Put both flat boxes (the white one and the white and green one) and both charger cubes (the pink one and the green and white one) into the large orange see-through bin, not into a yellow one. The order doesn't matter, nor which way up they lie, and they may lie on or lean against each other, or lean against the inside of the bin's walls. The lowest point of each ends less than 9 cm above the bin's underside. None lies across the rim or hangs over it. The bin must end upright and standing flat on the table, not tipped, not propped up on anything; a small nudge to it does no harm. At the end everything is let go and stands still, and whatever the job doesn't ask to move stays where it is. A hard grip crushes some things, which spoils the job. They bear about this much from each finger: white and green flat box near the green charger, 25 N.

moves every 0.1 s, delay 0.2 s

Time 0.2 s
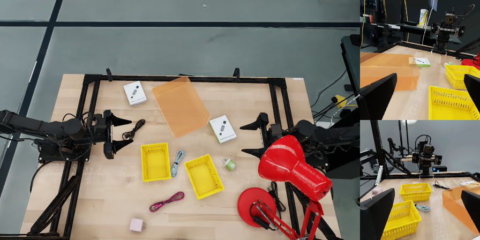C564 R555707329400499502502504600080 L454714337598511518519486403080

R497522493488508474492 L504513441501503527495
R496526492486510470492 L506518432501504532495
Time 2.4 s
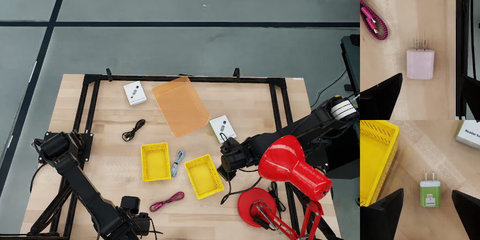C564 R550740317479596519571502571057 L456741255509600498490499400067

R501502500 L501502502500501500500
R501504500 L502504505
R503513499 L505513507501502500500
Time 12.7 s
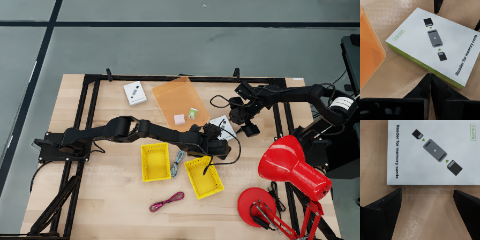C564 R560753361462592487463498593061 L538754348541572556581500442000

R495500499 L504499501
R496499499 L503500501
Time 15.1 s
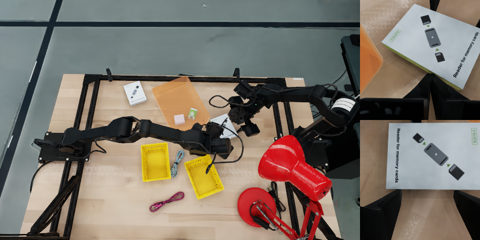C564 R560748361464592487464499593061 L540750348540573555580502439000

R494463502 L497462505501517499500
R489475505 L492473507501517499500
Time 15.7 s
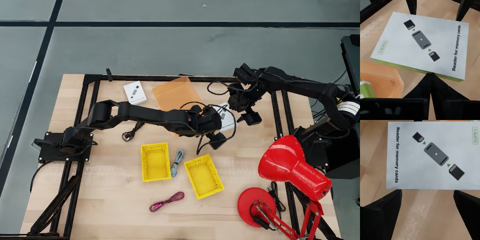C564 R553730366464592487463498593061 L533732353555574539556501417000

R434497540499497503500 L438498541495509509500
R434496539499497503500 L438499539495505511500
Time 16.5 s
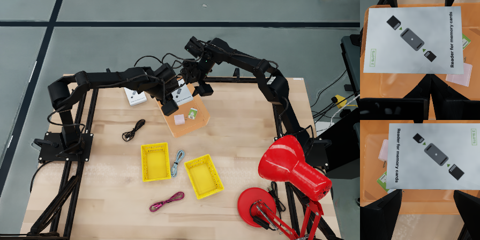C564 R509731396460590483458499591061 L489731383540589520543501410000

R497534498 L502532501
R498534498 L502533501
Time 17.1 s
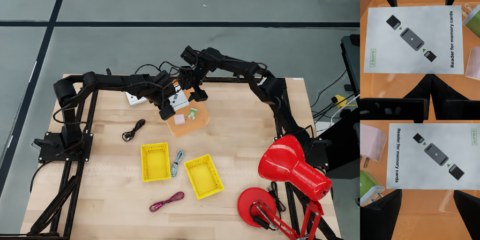C564 R506746398460590482458499591061 L486746384539590519543500410000

R505499501 L496499497
R503500501 L497500498
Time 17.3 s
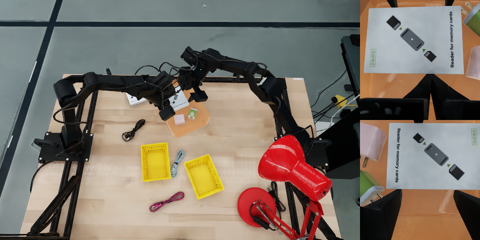C564 R506746398459590482458499591061 L486746384540589520543500410000

hold
hold
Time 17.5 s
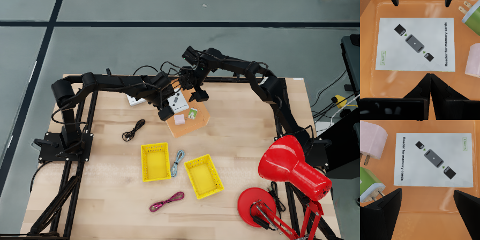C564 R507746398459589482458499591061 L485746384540589520543500410000

hold
hold
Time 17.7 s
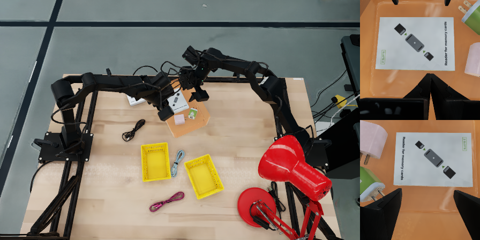C564 R507746398459589482457499591061 L485746383540589520543500410000

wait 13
R500497500 L498496500500498501514
R500494499 L496493500500496501505
R503481497501503502500 L487478501500487501505
R507469494501505504500 L477467501500479502500
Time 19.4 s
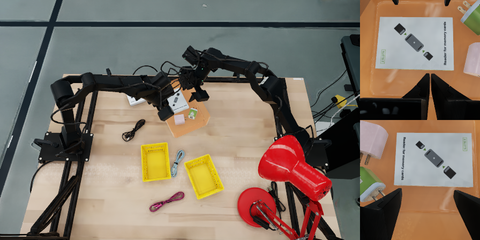C564 R507746398459589482457499590061 L485745383540590520544500410004

R519457483501514510506 L468460502501470502507
R529452473502521515506 L462462502502464501506
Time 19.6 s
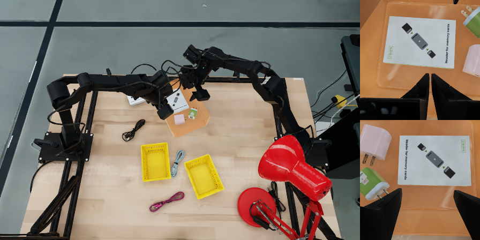C564 R508742397458589483459498591061 L482741383537590524553501415004

R538458464501526521509 L460476502503462499510
R543464461501528525506 L460488502505462498507
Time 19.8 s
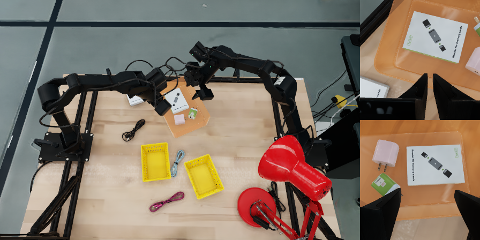C564 R512732393450586489470494595065 L475733384529590532570503429008

R545479460499528528507 L460507502507462497511
R545489460497528529505 L461518502508463496507
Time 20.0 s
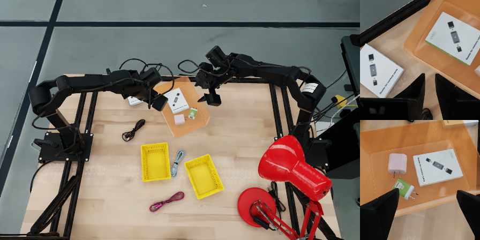C564 R520724386436577501489489599070 L468728384520589541587504450014

R539496466497522527506 L466531502508469496508
R534498471497518524500 L472536502508474495505
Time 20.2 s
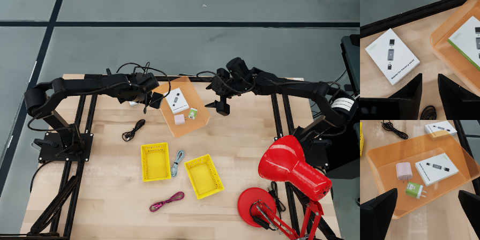C564 R531719375421559518516491598075 L458731385507586551598504481022

R521499482498511515500 L482528501505484497500
R510500490499505508500 L491517500503492499500
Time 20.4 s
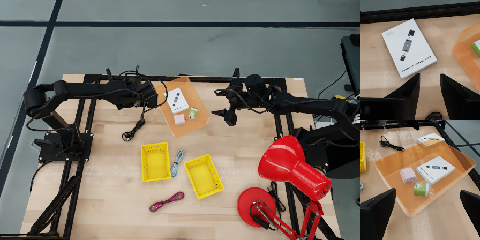C564 R537719371417549527527495596077 L454736385501583555600502496025

R503498497500502503500 L498506500
L498502500
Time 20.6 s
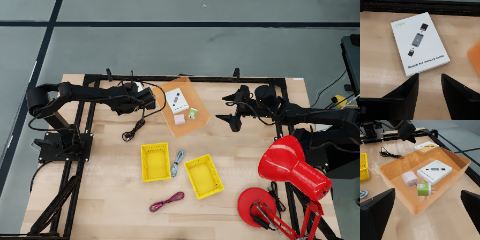C564 R540719367415541532535499594078 L451741386497581558600499506026

hold
hold
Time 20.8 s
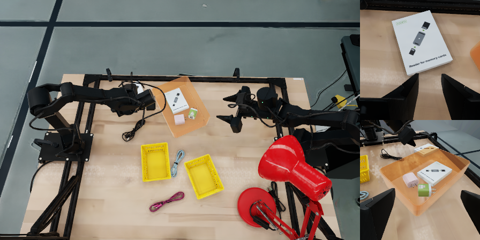C564 R541719367414539533535499594078 L450742386496581559600500507026

hold
hold
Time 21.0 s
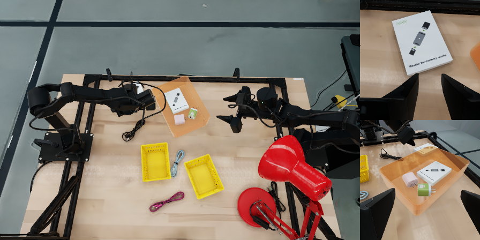C564 R541719367414540533535499594078 L450742386496581559600500507026

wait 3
L500503501498501500500
L500506501496502500500
L501515502489505499500
L502524502483508499500
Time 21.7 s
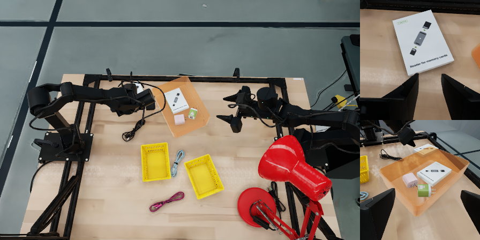C564 R541718367414539533535499594078 L450743386496582558600500507026

L502527502481506499500
L502525500481504500500
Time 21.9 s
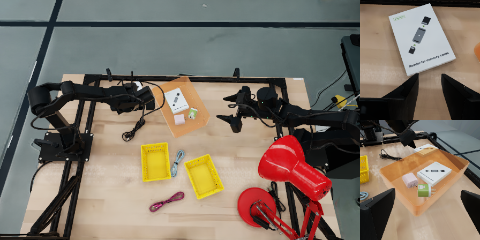C564 R541718367414539533535499594078 L450747386500588547600500502026

L501515502488501500500
L501507503494501499500
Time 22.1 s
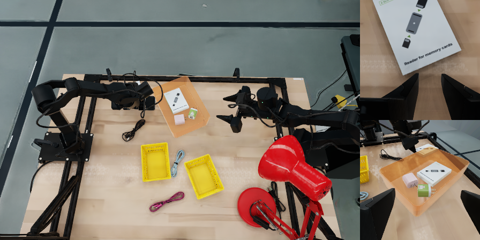C564 R541718367414539533535499594078 L450752386501593536600500499026

L500502507
L500500511
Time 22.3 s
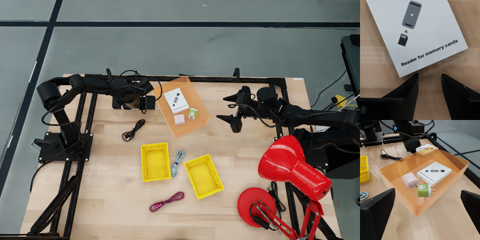C564 R541718367414539533535499594078 L450754387501595531600500498026

L499500510
L498500506
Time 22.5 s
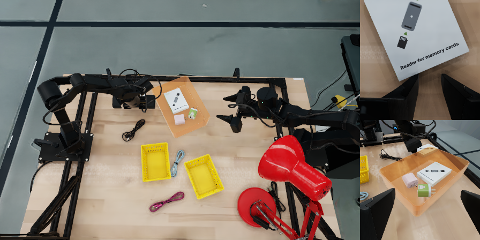C564 R541718367414539533535499594078 L450754389501595530600499498026

L491500504
L486500504
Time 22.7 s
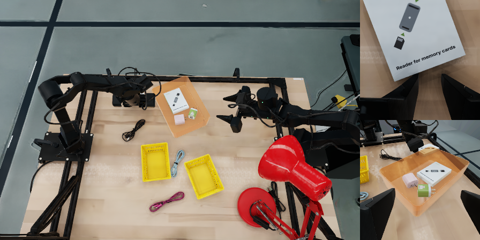C564 R541718367414539533535499594078 L450754390501595530600499498026

L480500506
L479500507501500501500
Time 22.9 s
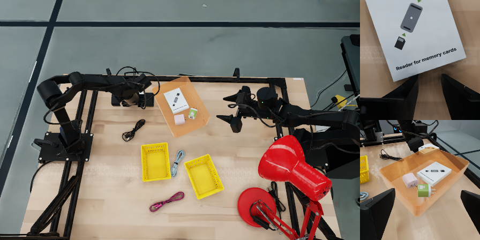C564 R541718367414539533535499594078 L448754390501595530600499498026

L480500508
L483500508
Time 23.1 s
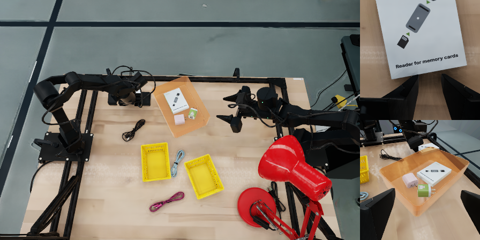C564 R541718367414539533535499594078 L443754392501595530600499498026

L489499505
L494499503
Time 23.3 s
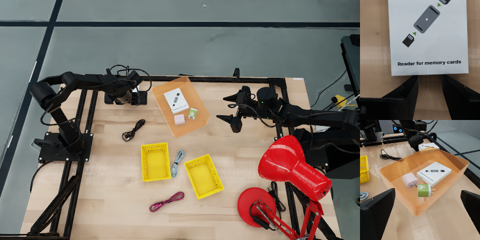C564 R541718367414539533535499594078 L440755393500595530600500498026

L498499503
L499499503
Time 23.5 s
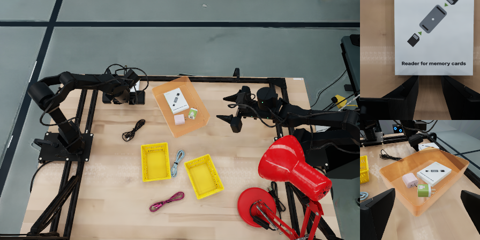C564 R541718367414539533535499594078 L438755393501596529600500497027

L500499503
L500499503
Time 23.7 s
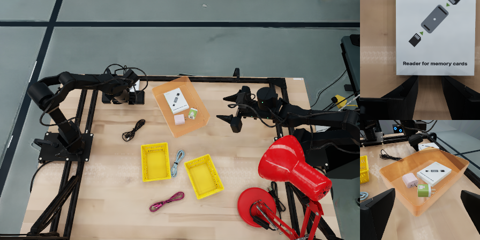C564 R541718367414539533535499594078 L438755393501596529600499498027

L500498503
L500499503
L500499503
L500498503
L500497503
L500496503
L500489503499500500500
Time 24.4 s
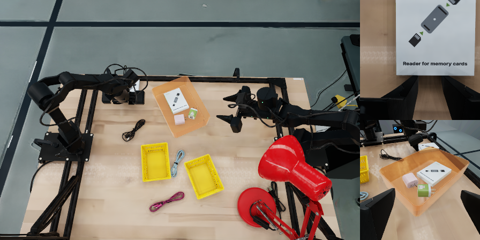C564 R541718367414539533535499594078 L438755393501596529600499497027

L499482503498499499500
L499477505497499499500
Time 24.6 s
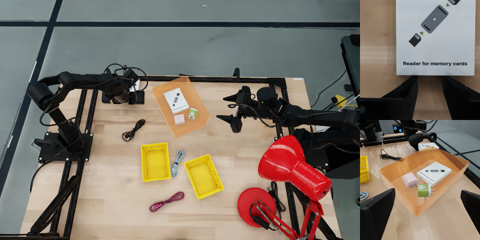C564 R541718367414539533535499594078 L438754393501596528600500497027

L499476506497499500500
L500475508497500500500
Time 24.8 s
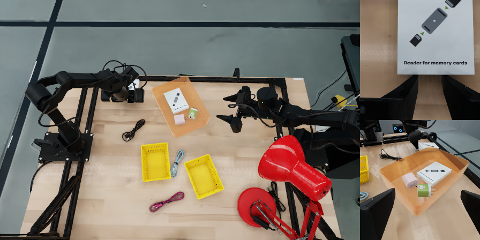C564 R541718367414539533535499594078 L437750393501597526600499498027

L499476510497500500500
L499477512497500500500
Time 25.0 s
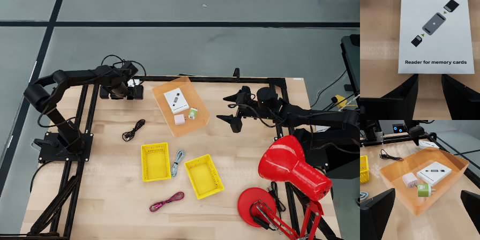C564 R541718367414539533535499594078 L437745394501597522600499498027

L500478514497500500500
L499480516496500500500
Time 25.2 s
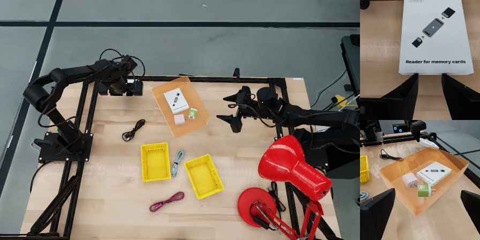C564 R541718367414539533535499594078 L437741396501598520600499498027

L499482517496500500500
L500485519497500500500
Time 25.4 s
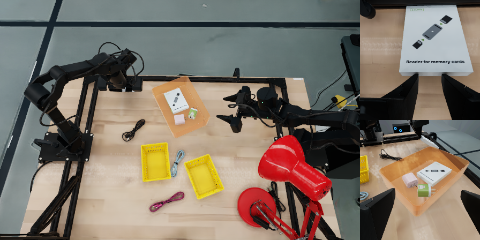C564 R541718367414539533535499594078 L437736399501599517600499498027

L500486521497500500500
L499489522496500500500
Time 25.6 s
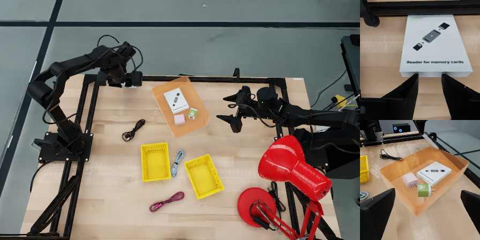C564 R541718367414539533535499594078 L437733401501599514600499498027

L500491523496500500500
L500494523496500501500
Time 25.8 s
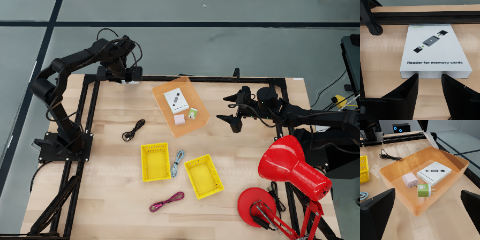C564 R541718367414539533535499594078 L437730405501599512600499498027

L499496524495500501500
L500499521495500500500
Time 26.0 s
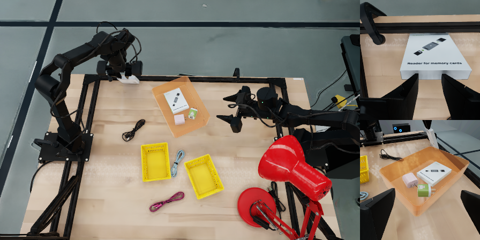C564 R541718367414539533535499594078 L437728410501599510600499498027

L500501519496500500500
L499503512
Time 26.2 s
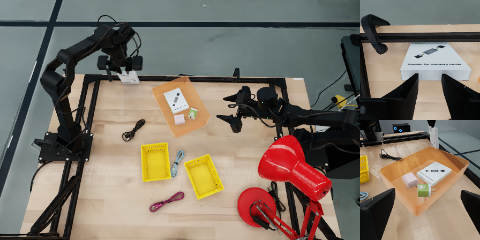C564 R541718367414539533535499594078 L437727415501600508600499498027

L500503506
L500501502
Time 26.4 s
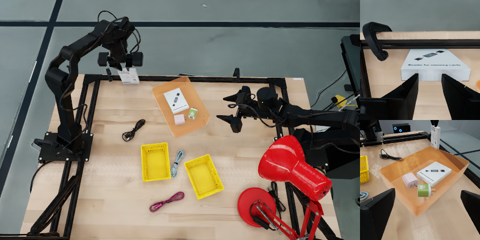C564 R541718367414539533535499594078 L438727419501600506600499499027

L500499501
L501495501
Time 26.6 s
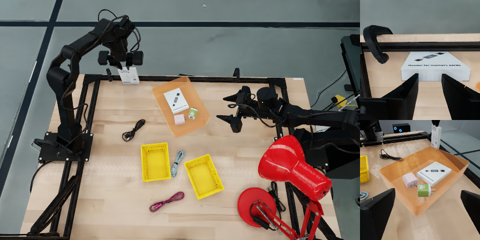C564 R541718367414539533535499594078 L438727420501600506600499499027

L500494500
L500493500500503500500
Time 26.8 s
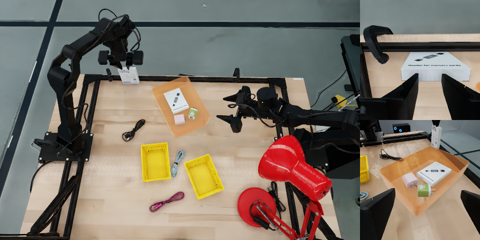C564 R541718367414539533535499594078 L437727420501600505600500499027

L500494500501506500500
L501494502504519500505
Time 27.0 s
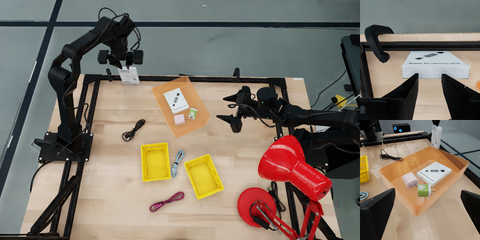C564 R541718367414539533535499594078 L437726420500600504600500498027

L501496503507530500505
L500498503509540498509
